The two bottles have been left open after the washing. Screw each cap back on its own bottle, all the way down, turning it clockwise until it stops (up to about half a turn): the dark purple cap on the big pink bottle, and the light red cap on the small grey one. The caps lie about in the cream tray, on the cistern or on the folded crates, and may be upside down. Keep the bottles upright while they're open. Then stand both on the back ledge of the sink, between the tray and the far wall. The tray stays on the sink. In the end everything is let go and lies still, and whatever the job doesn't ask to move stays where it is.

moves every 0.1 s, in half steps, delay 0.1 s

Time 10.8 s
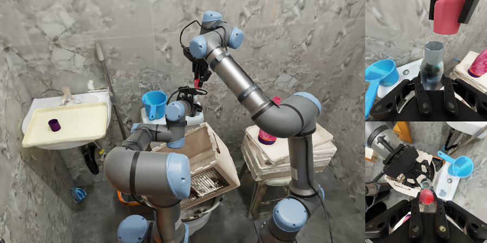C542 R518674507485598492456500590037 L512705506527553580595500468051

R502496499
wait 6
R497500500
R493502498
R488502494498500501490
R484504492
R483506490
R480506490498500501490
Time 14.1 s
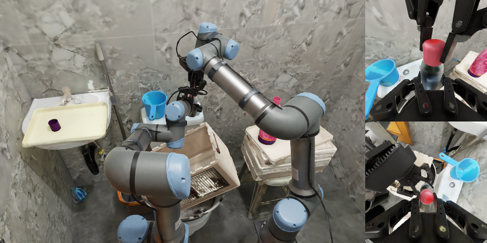C542 R512685504482598491455500590037 L512705506527553580595500468051

R500500500
R500500500500500500490
hold
R500506500
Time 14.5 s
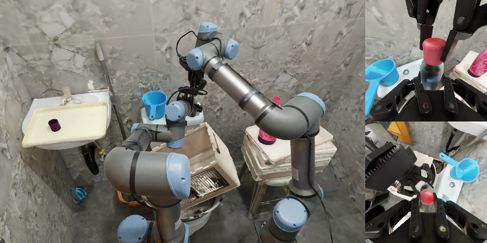C542 R512685504482598491455500590037 L512705506527553580595500468051

hold
hold
R500502500500514500490
R500502500500528500490
R500502500499538498490
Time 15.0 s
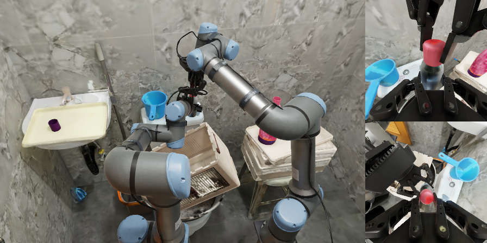C542 R512685504481598492462500593037 L512705506527553580595500468051

R500504500499538498490
R500504500499538498490
R500504500500538500490
R500504500499538498490
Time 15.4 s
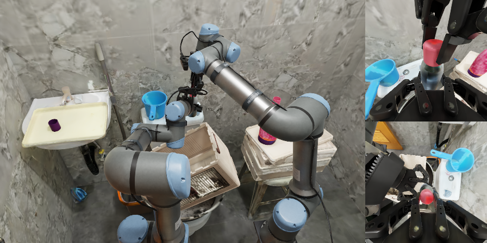C542 R512685504480598496486501599037 L512705506527553580595500468051

R502504499499538498490
R500504497499538498490
R500504497499538498490
R499504498497538500490
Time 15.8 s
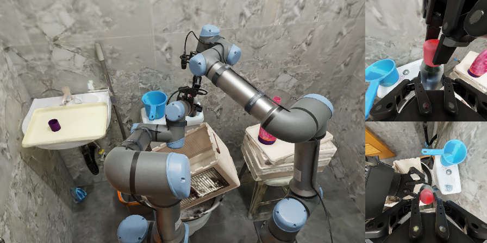C542 R512685504480598501510501600037 L512705506528553580595500468051

R500506500497538500490
R500506497497538500490
R500506497499538498490
R500504497499538498490
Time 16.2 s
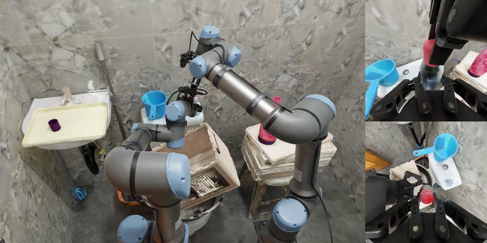C542 R512685504481598505534502594037 L512705506528553580595500467051

R500506497499538498490
R500506497499538498490
R500506497499538498490
R499506498497538500490
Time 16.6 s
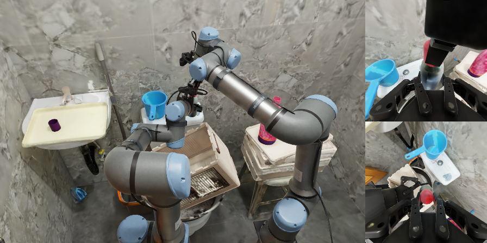C542 R512685504483598509555502583037 L512705506528553580595500467051

R499506498497538500490
R499506498497538500490
R499506498499538498490
R499504498499538498490
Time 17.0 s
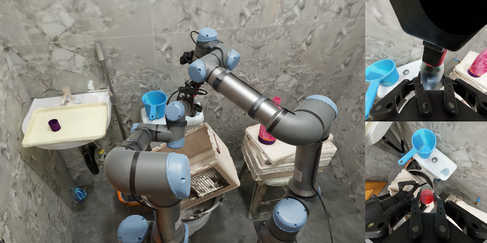C542 R512685504485598512574502568037 L512705506528553580595500468051

R499504498499538498490
R500506497497536500490
R500500500500500500490
R500500500500500500490
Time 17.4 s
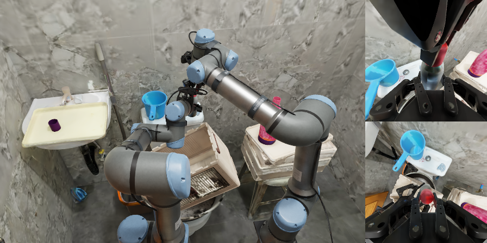C542 R512685503488598514585503552036 L512705506527553580595500468051

hold
R500500500500510500490
hold
hold
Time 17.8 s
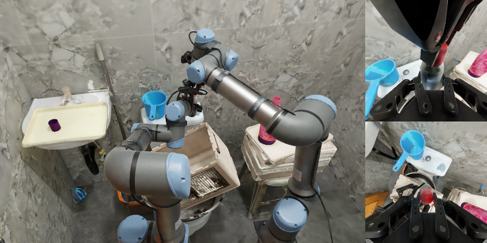C542 R512685503488598514584502554036 L512705507527553580595500468051

R500500500500512500490
R500500500500524500490
R500496500500532500490
R500494500499532498490
R500494500500520500490
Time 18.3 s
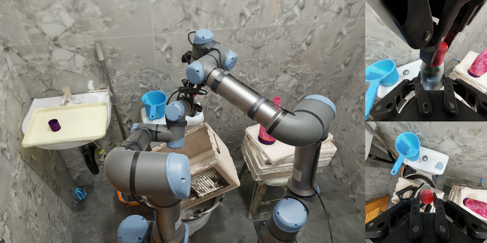C542 R512685503491598516592502539036 L512704506528552581595500467052

R498498501500508500490 L500504500
L500506500
L500504500
L500506500
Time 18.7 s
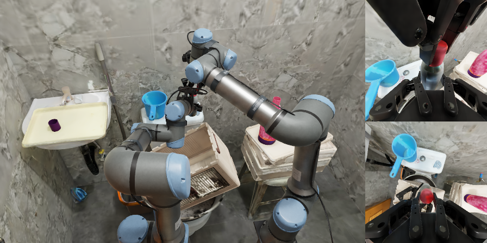C542 R512684503492598516593502536036 L512704507528552581595500468052

L500506500
L500506500
L500506500
R498500501500500500514 L500506500
R498500501500500500514 L500506500
R500500500500500500514 L502506499
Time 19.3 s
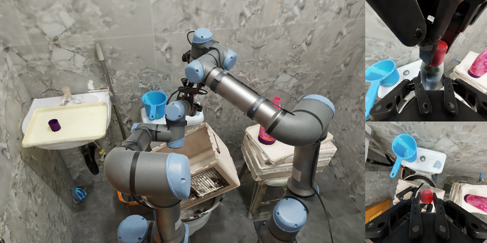C542 R512684503491598516593502536042 L512704507527553581595500468051

R500500500500500500508 L502504499
R502502499
hold
hold
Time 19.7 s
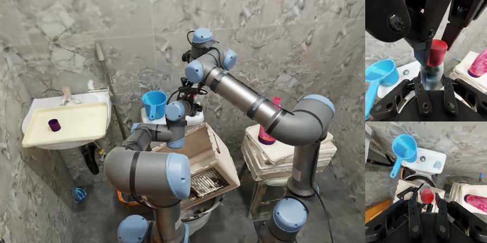C542 R512685503492598516593502536050 L512705506527553580595500468051

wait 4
R501494502
R501486502
R501466502 L496500501
R504456502 L494500502
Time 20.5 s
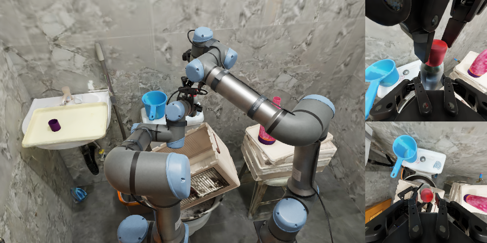C542 R513682503491598517593502536050 L512705506527553580595500468051

R522446499 L471496505
R538444494 L452490509
R568452484 L410482513502496499490
R588458476 L389478516
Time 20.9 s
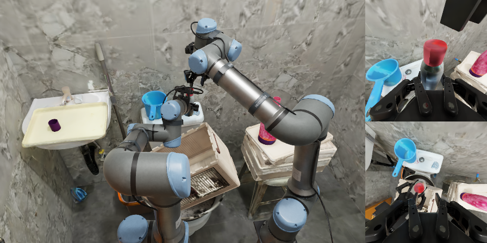C542 R518672502492598516593502536050 L505704508527553580595500468051

R604478472 L359470516502494499490
R604490472 L351464515502494499490
R589498475 L343458511502494499490
R573500480 L344452510503494500490
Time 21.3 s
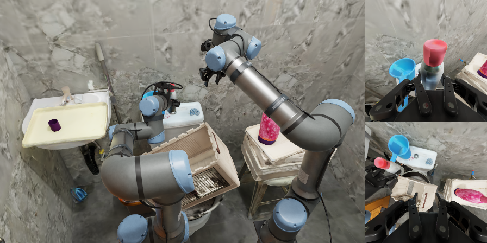C542 R537669497492598516593502536050 L478699510525552582596499472051

R537500489 L343450508503494500490
R515500496 L342452509503494500490
L341456512502494499490
L342458517502494499490
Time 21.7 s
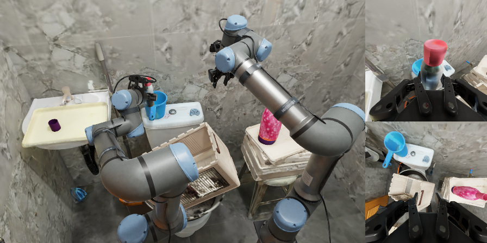C542 R542669496491598516593502536050 L450691512522552583597499475051

L341466522502494499490
L342472527503496500490
L342482537503496500490
L345488544502494499490
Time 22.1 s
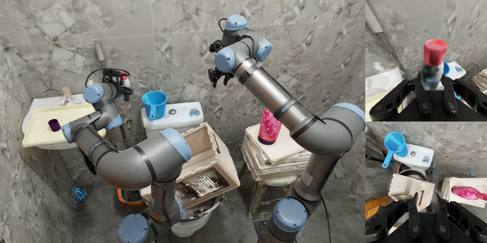C542 R542669496491598516593502536050 L421686517519551584598499478051

L349498556502494499490
L351506562502494499490
L357518570
L364524573502496499490
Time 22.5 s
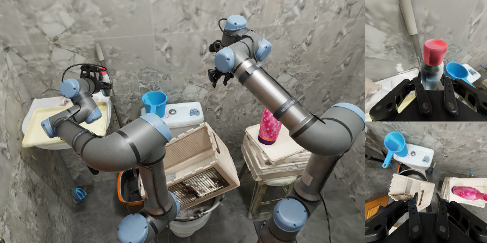C542 R541669496491598516593502536050 L395687528517550585598498482051

L386534571
L405538567502496499490
L435542554
L454544542
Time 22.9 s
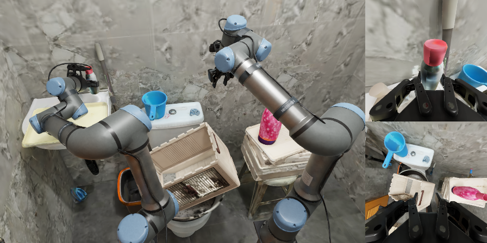C542 R541669496491598516593502536050 L377694540516549585599497484051

L477542522
L490538513
L498530504
L501526502
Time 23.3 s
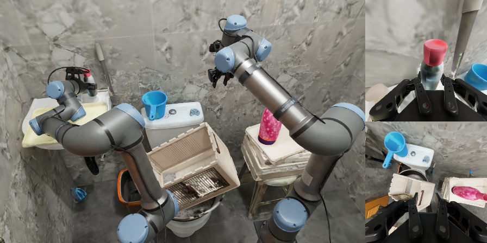C542 R541669496491598516593502536050 L374702543515549586599497484051

L500512500
L500506500
hold
hold
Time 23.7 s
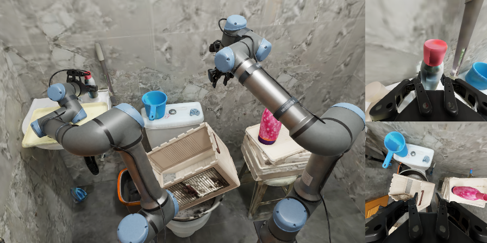C542 R541669496491598516593502536050 L374704543515549586599497484051

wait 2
L498502501
L498504501501500502490
L500506503
L501508502
L501510502
L500510500503500500490
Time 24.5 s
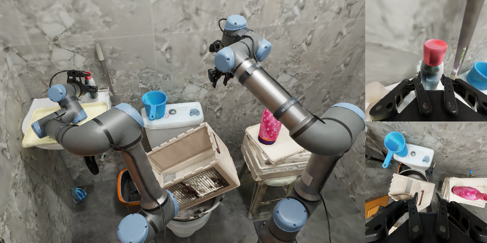C542 R541669496491598516593502536050 L374705543515549586599498484051

L500510500
L500510500
L499510498
L499510498
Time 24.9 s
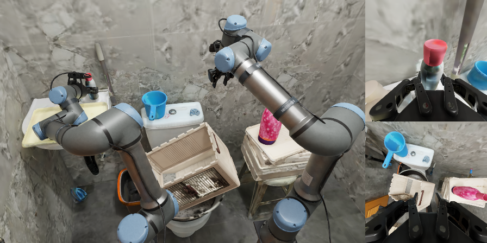C542 R541669496491598516593502536050 L374707544515548586599498484051

L499510498
L498512501
L498514501
L500500500500500500490
